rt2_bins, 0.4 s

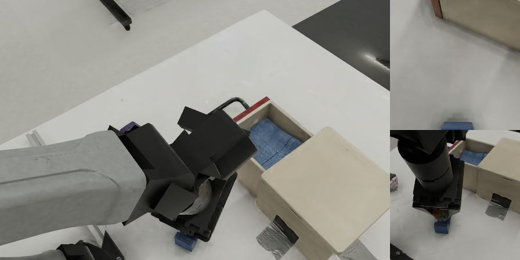R 189 16 44, 37 22 -90, 46 -89 -2, 35. Camera 65 -168 585, 35 47 -81, 81 -59 0

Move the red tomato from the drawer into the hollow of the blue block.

0 128 128 128 128 129 127 55
